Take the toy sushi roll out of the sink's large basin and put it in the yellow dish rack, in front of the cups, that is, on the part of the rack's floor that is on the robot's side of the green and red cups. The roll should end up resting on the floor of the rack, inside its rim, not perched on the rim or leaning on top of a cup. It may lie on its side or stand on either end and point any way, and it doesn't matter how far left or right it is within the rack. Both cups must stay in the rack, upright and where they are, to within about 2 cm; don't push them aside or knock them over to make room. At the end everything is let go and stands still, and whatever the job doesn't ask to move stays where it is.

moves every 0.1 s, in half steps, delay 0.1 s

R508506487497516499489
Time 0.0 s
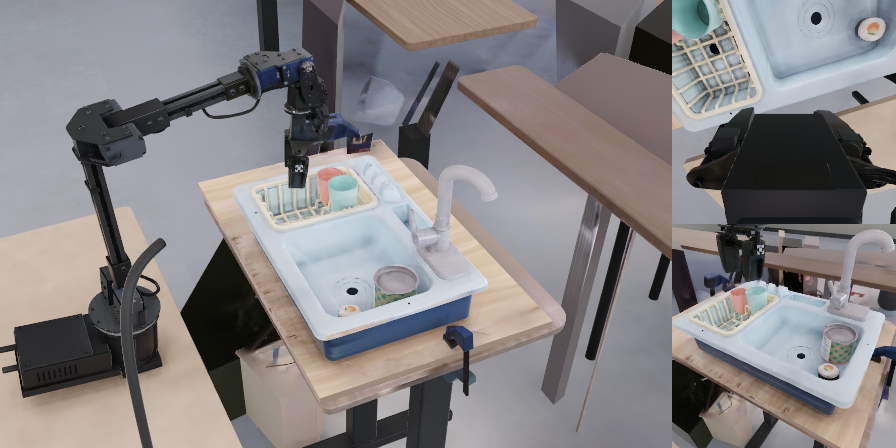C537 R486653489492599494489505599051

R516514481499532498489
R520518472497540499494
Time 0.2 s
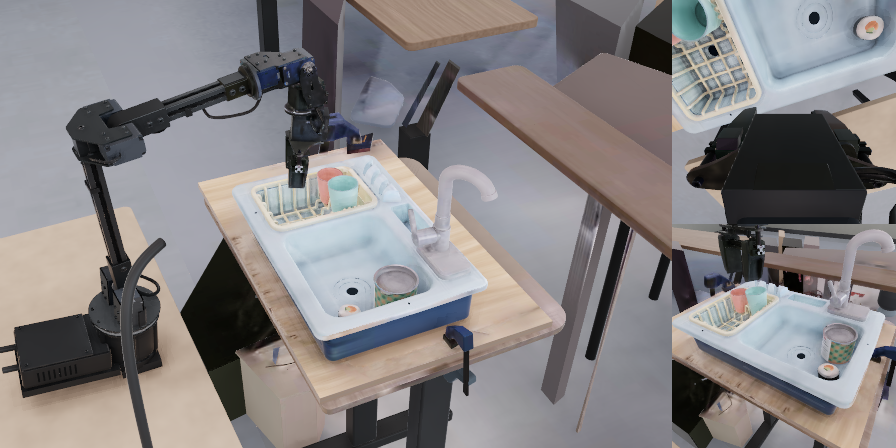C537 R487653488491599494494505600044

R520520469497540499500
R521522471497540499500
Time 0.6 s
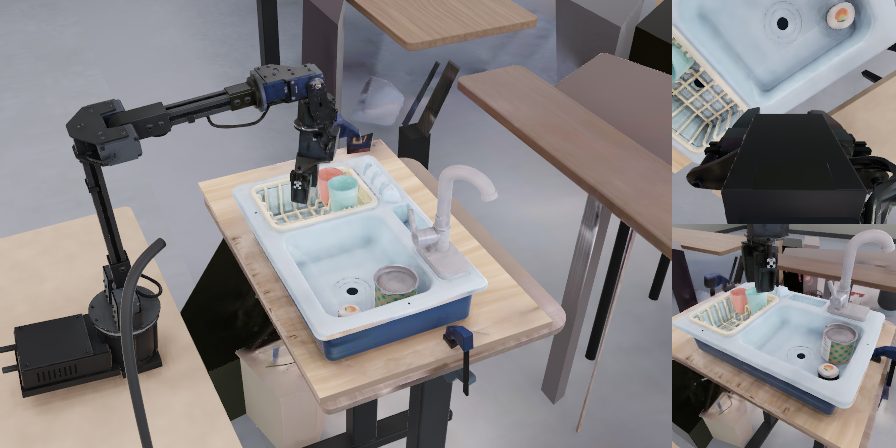C537 R491656482491599494522508597041

R521526474498540501500
R521528471497540502500
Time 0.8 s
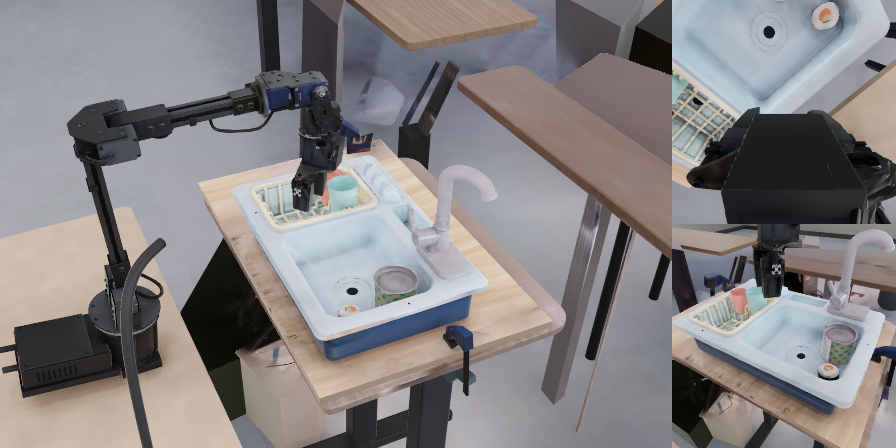C537 R493657478491599494535509593041

R520528472497540502500
R521528474497540502500
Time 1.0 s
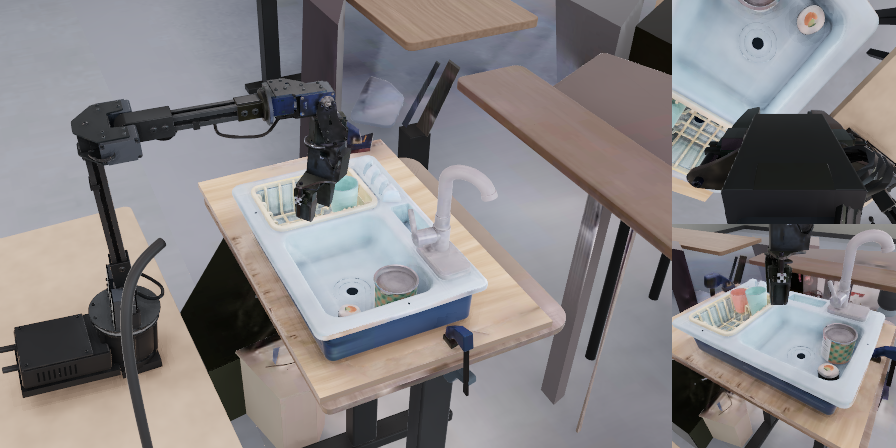C537 R495659475490599494548510587041

R521526474498540501500
R519528475498540501500
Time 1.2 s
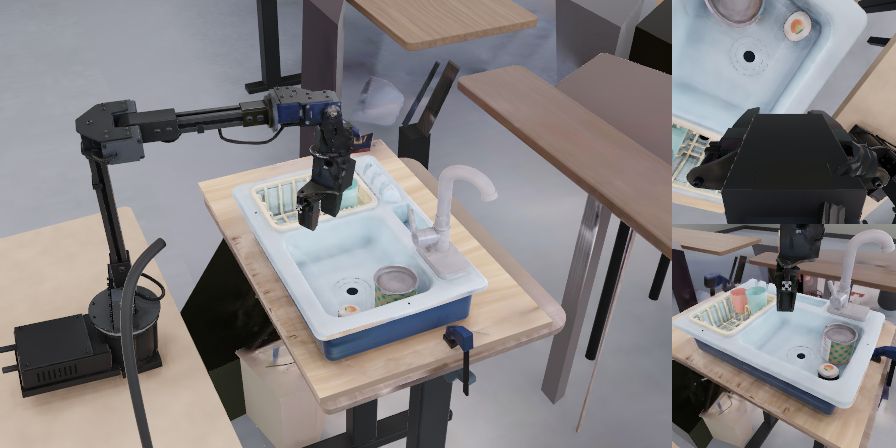C537 R497661472490599493559511580041

R519530475498540501500
R519530475498540501500
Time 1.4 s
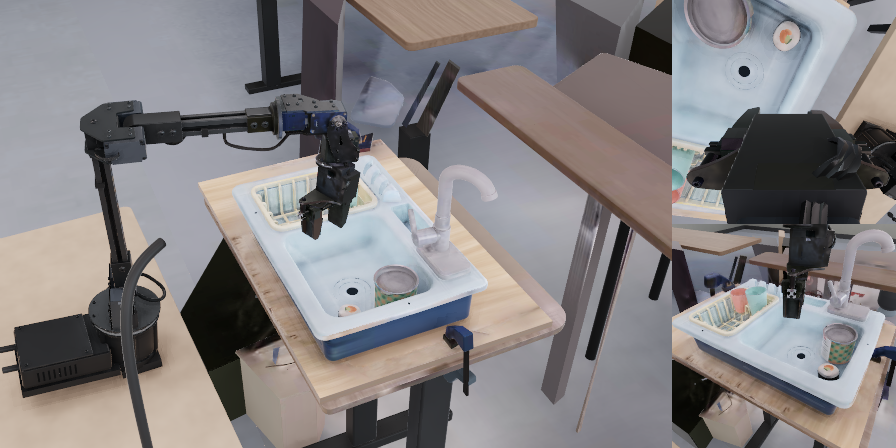C537 R498663469489599493570512570041

R519530475498540501500
R519532475498540501500
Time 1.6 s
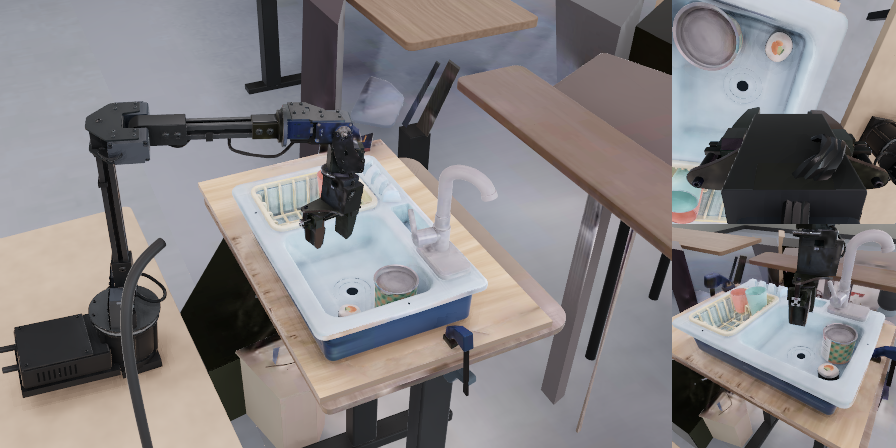C537 R500665466489599494579513560041

R520532476498540501500
R519534478498540501500
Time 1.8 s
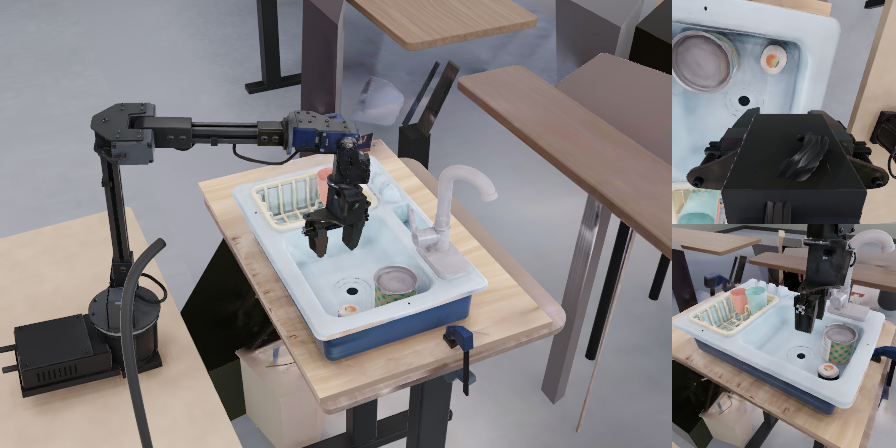C537 R502668463488599494587513548041

R517536479498540501500
R511524488501524502500
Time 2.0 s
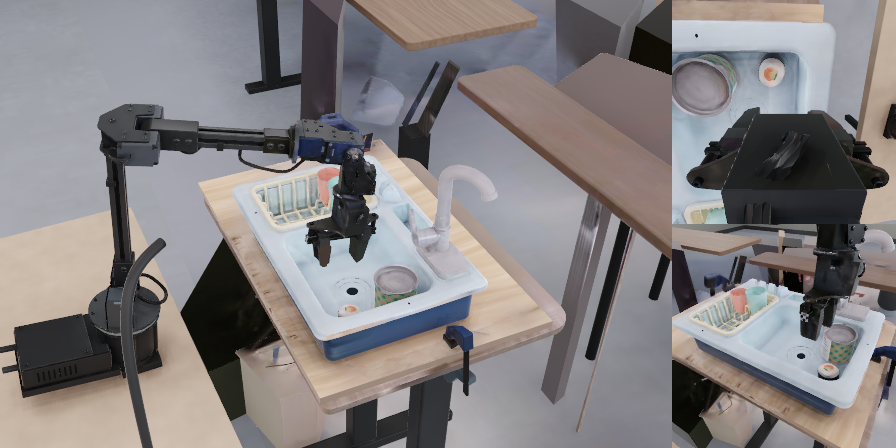C537 R503670460488599494593513536041

R508524490501522502500
R509526492500526500500
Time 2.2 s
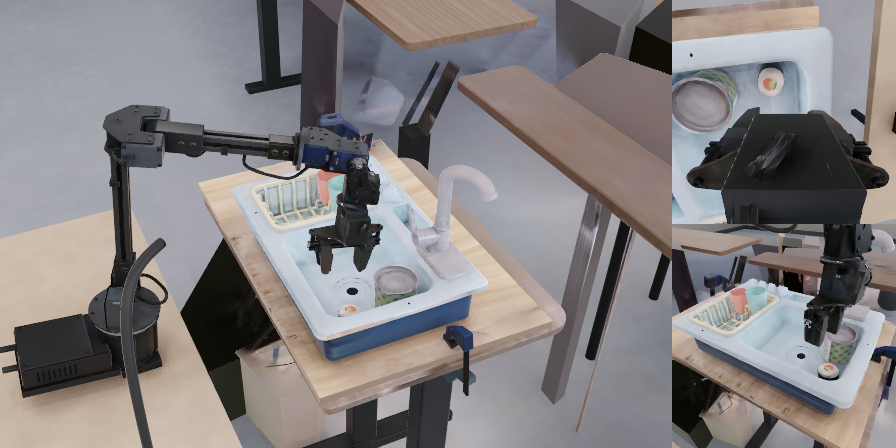C537 R504672458487599494595514528041

R510528490498524501500
R508522497501516502500
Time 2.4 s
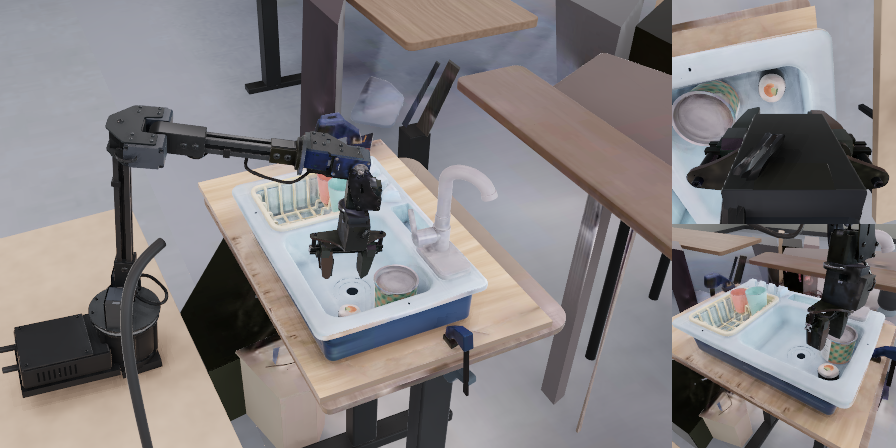C537 R505674457487599495597514520041

R504518499501512502500
R504520499500514500500
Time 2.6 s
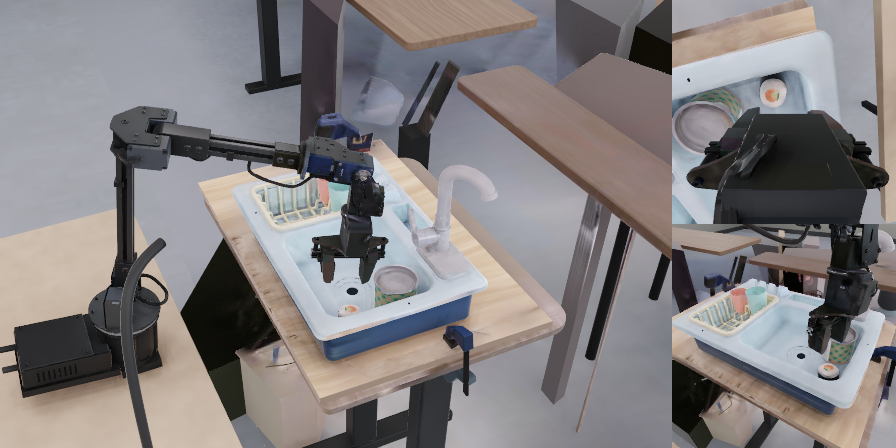C537 R505675456487599495598514515041

R504524499500516500500
R504522499501518502500
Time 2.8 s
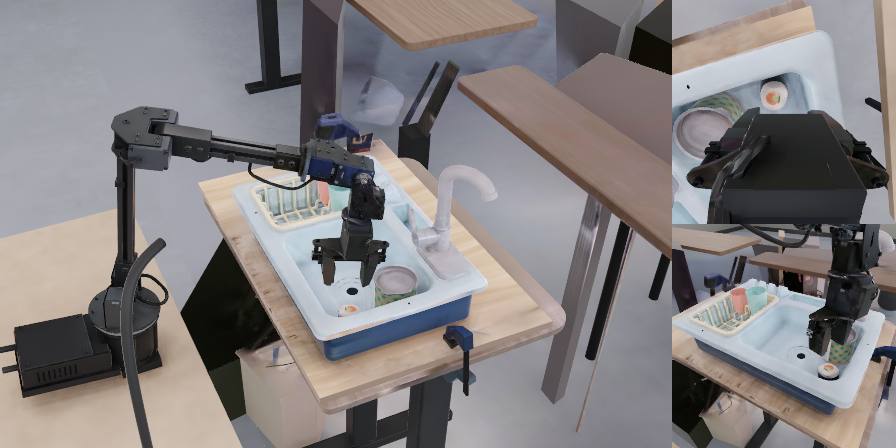C537 R506676456487599495598514511041

R503522501501518502500
R503518501503512501500
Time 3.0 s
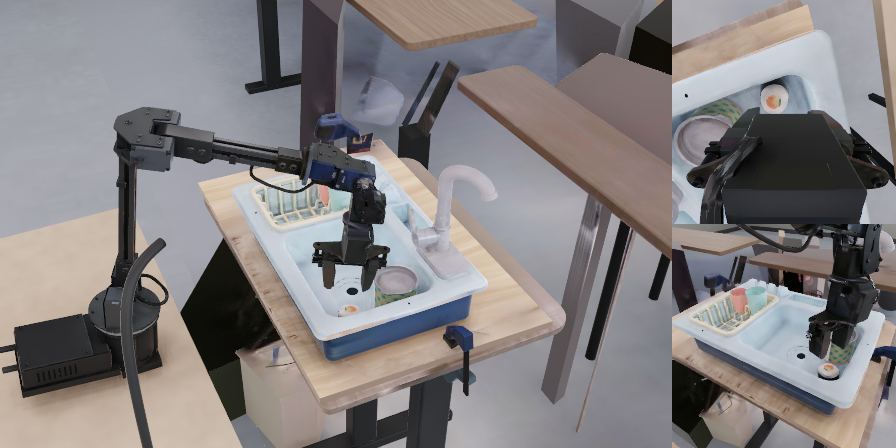C537 R506678455487599495599514505041

R502514503
R502508503
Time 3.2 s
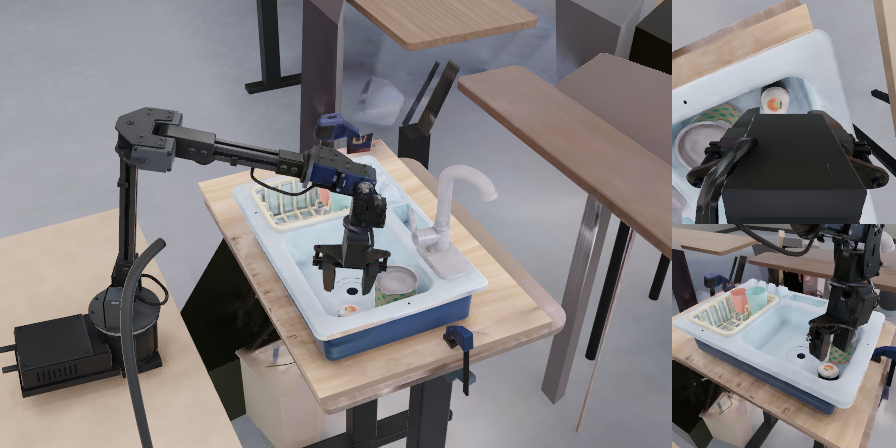C537 R506678455486599495599514503041

R503508505
R502508506
R501508504
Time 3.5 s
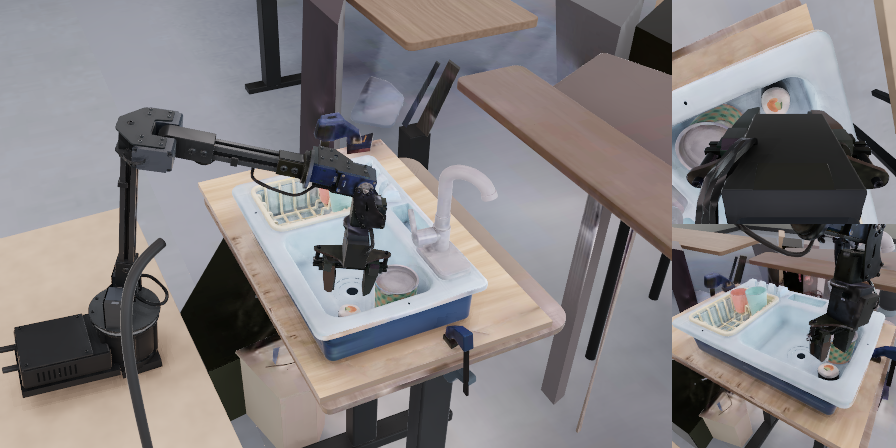C537 R506679455487599495599514502041

R499506503
R501504502
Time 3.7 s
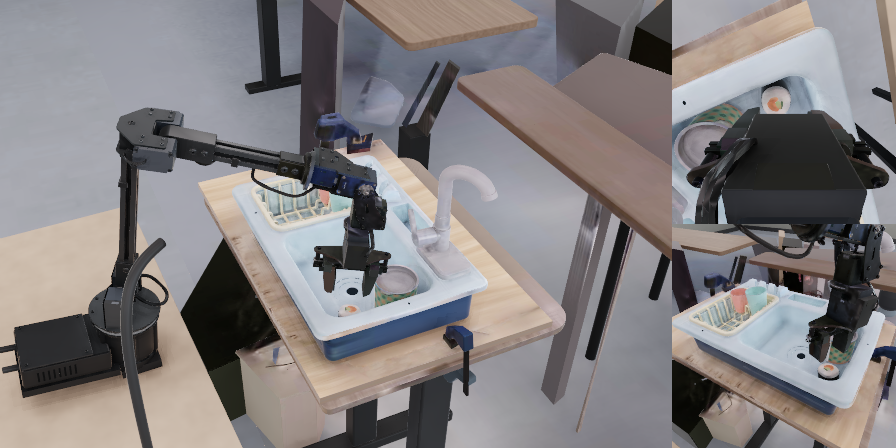C537 R506679455486599496599514502041

hold
hold
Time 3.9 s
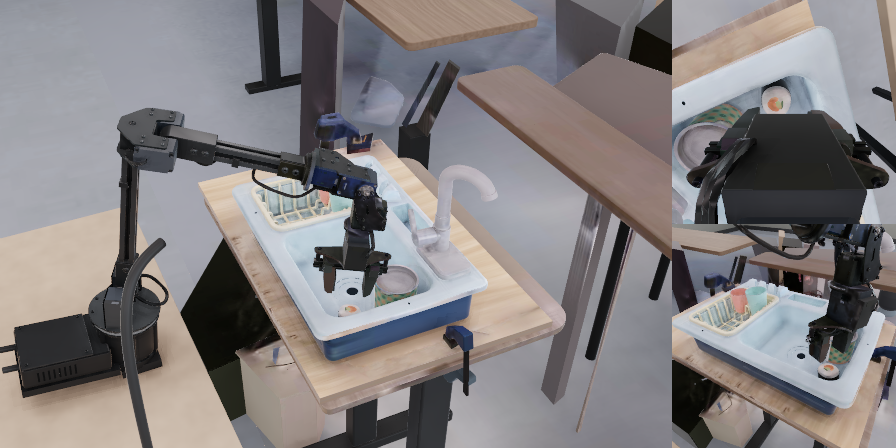C537 R506679456486599496599514502041

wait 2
R502522499498502501500
R501538497
R499540498496502505500
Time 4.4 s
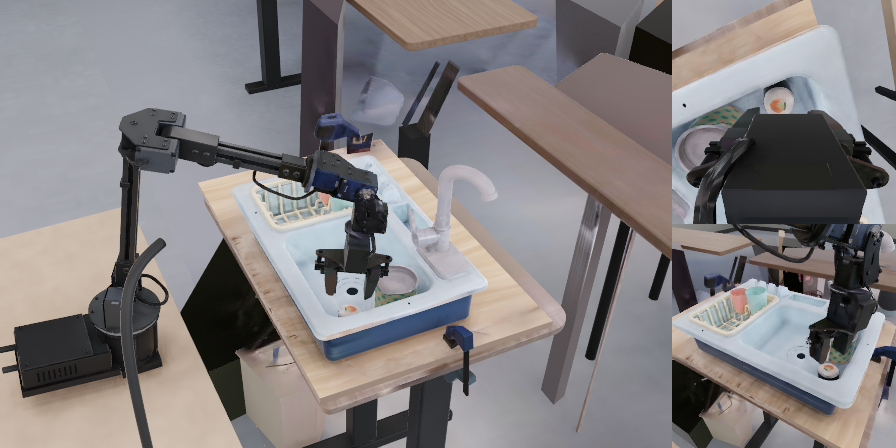C537 R507682455487599496599513501041

R500532500
R501528502
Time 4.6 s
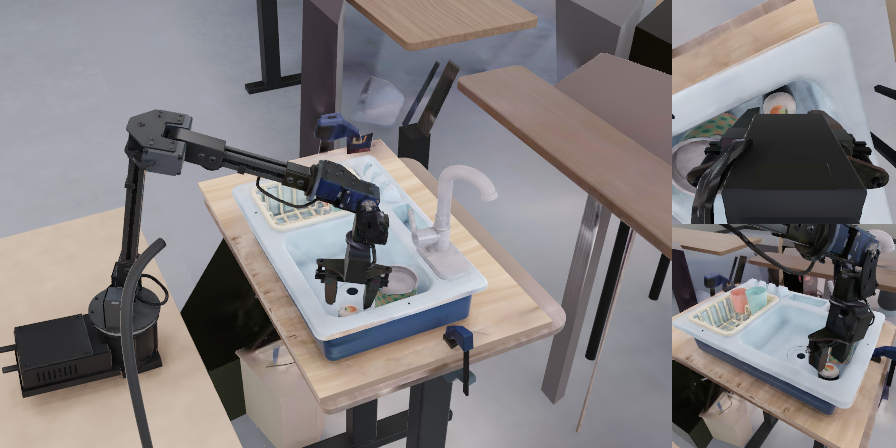C537 R507686455485599496599515499041

R499524498
R497518499
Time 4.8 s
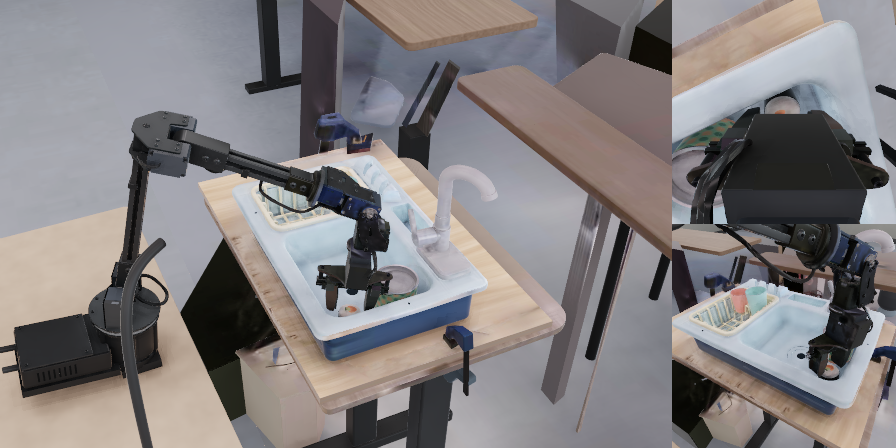C537 R507689455485599496599515499041

R498512501
R500512500
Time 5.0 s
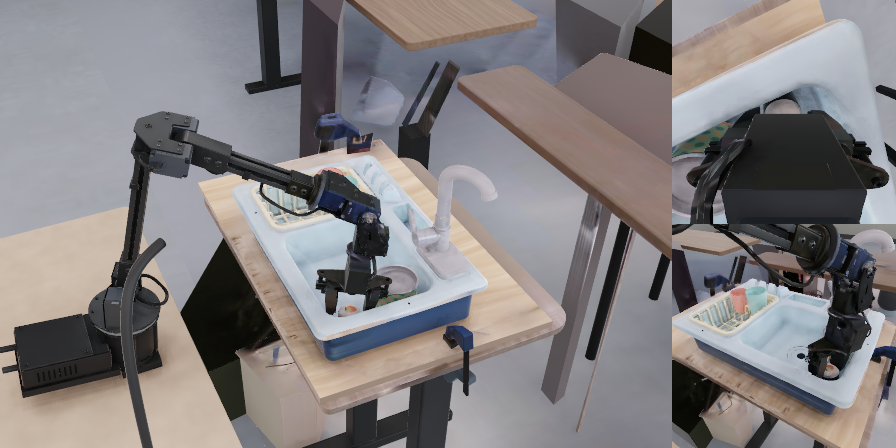C537 R506690455485599496599515498041

R500516500
R498520501
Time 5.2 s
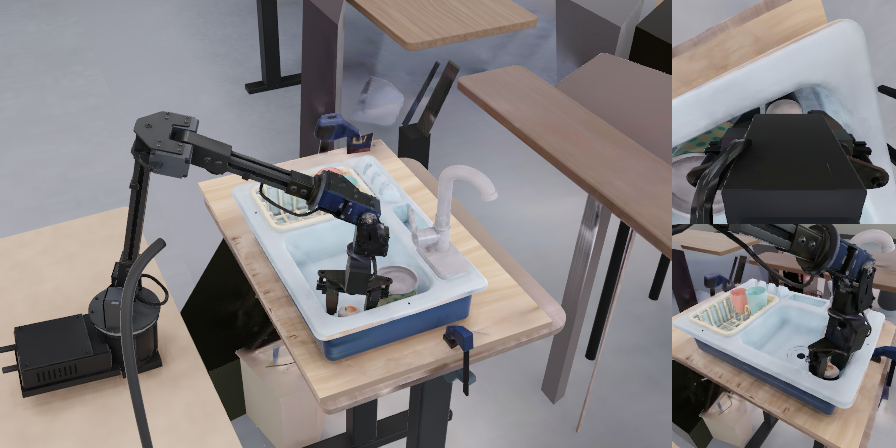C537 R507690455486599496599514498041

R497520502
R496518501499496503494
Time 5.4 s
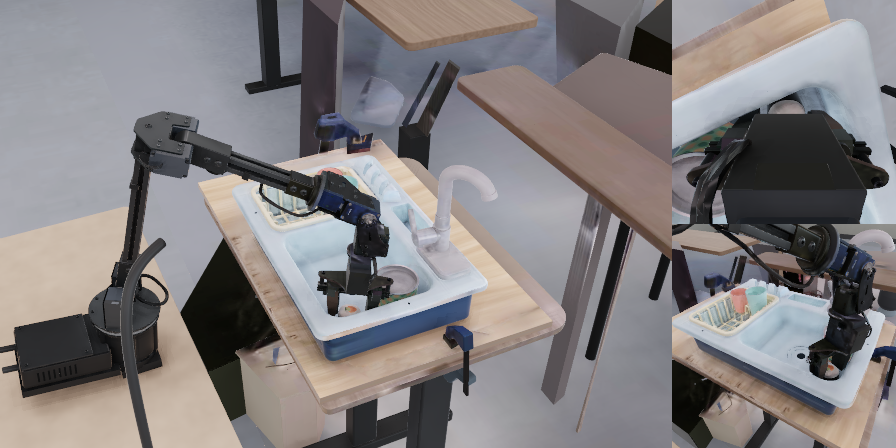C537 R507690455487599496599513498041

R494516499501498504494
R493514500499498506488
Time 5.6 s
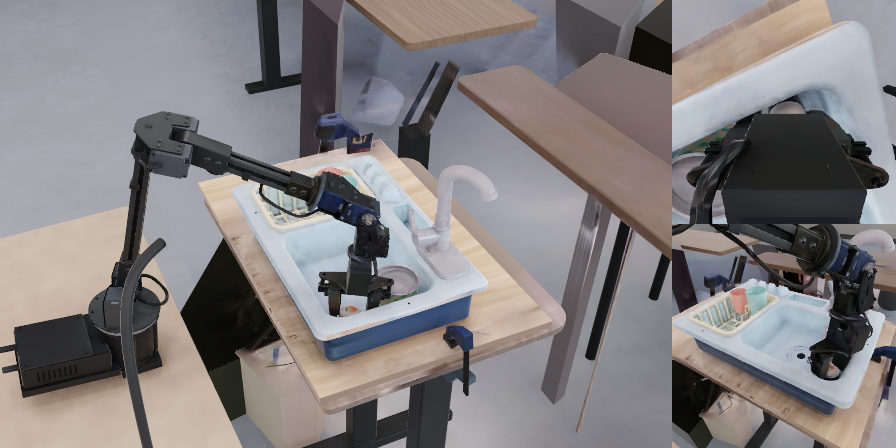C537 R508690455488599496599512498037

R493516500499496506488
R494514502499496506488
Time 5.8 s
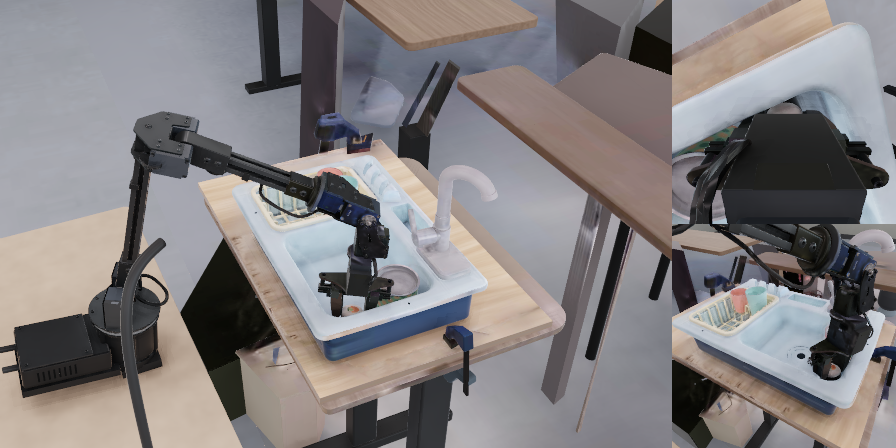C537 R508690455488599496599512497031

R494514502499498506488
R494514502499498506488
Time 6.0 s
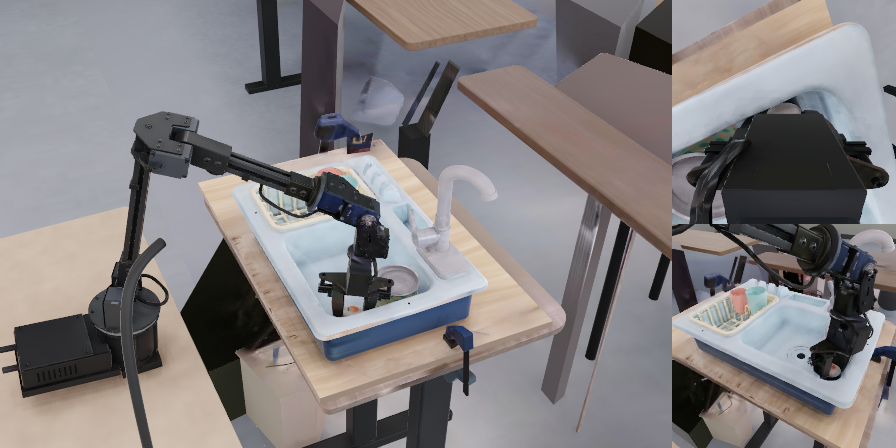C537 R508690455488599496599512497029

R496512501501498504494
R494514502499498506494
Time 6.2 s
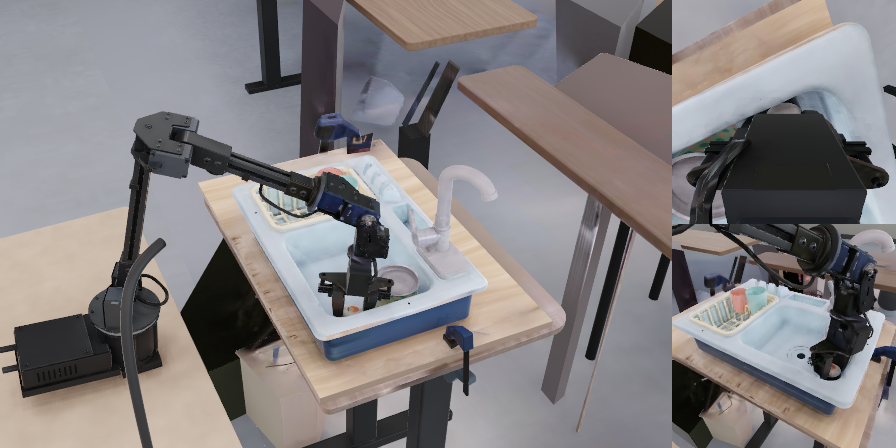C537 R508690455488599496599512497029

R494514502499498506494
R494514502501496504504
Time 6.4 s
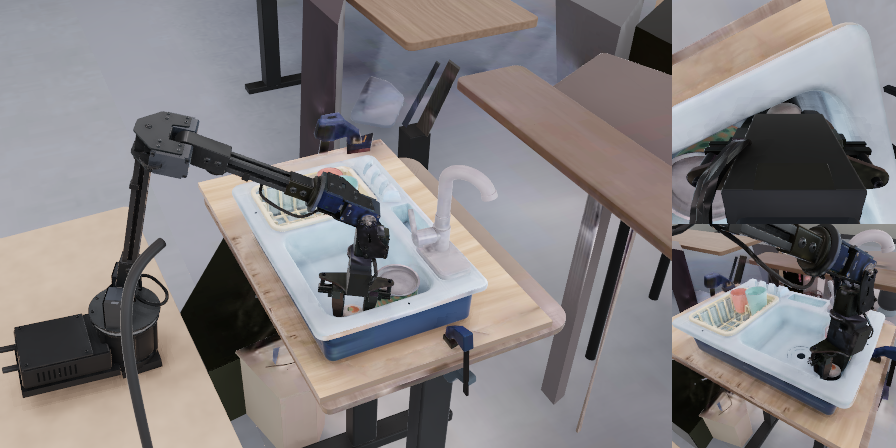C537 R508690455488599496599512497029

R494512502
R494514502
R494512502
R494512502
R494512502
R494512502
R494514502
R493514500
R494514502
R494512502
R494512502
R493514500
R494512502
R494514502
R494512502
R492486503498494504500
R492460506501488504500
R488444525501476502500
